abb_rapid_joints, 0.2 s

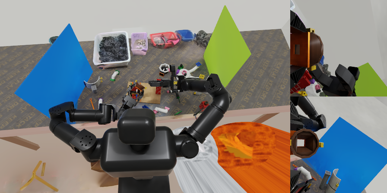R joints 57 -138 -26 -99 -137 -2 70, 449 -61 262, -5 100 6, 66 8 -75, 88. L joints -79 57 -106 -142 43 10 58, 428 2 250, 84 -53 8, -45 -78 -44, 60. Camera -167 -34 1178, 49 0 -87, -3 -100 -1
T_ROB_R: MoveAbsJ [56.8,-138.4,-26.4,-99.1,-136.6,-1.9,70.1], vmax, fine, tool0;
T_ROB_R: g_MoveTo 88.2;
T_ROB_L: MoveAbsJ [-78.8,56.8,-106.4,-141.9,43.0,10.4,58.1], vmax, fine, tool0;
T_ROB_L: g_MoveTo 59.8;

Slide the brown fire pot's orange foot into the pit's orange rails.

T_ROB_R: MoveAbsJ [57.5,-138.8,-27.0,-99.1,-139.1,-0.2,70.3], vmax, fine, tool0;
T_ROB_R: g_MoveTo 88.1;
T_ROB_L: g_MoveTo 19.1;
